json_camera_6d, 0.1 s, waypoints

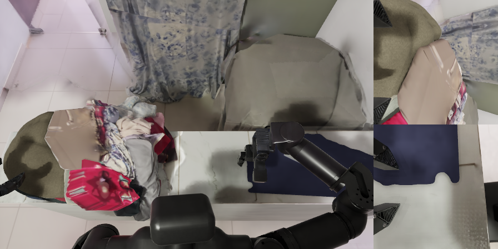R 273 176 1091, 1 45 89, -100 -7 5, 55. L -577 140 834, 39 -36 85, 89 40 -23, 103. Camera 1103, -1 -45 -89
{"right": {"position": [0.273, 0.176, 1.091], "rotation": [-0.089, 0.892, -0.444, -0.996, -0.073, 0.052], "gripper": 0.055}, "left": {"position": [-0.577, 0.140, 0.834], "rotation": [0.252, -0.843, -0.476, 0.887, 0.397, -0.234], "gripper": 0.103}}

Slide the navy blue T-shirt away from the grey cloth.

{"right": {"position": [0.276, 0.178, 1.094], "rotation": [-0.091, 0.892, -0.444, -0.996, -0.075, 0.053], "gripper": 0.054}, "left": {"position": [-0.577, 0.140, 0.834], "rotation": [0.252, -0.843, -0.476, 0.887, 0.397, -0.234], "gripper": 0.103}}
